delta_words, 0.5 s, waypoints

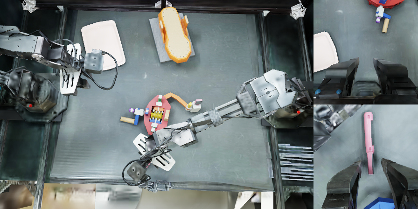R -13 916 61, -15 97 -20, -77 1 64, 31. L -212 738 292, 32 95 -1, -2 0 -100, 25. Camera 937, 1 96 28, 100 -1 0

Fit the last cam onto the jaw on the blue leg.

R right 2 down 11 near 1 tipaway 0 open 1 L right 0 open 1
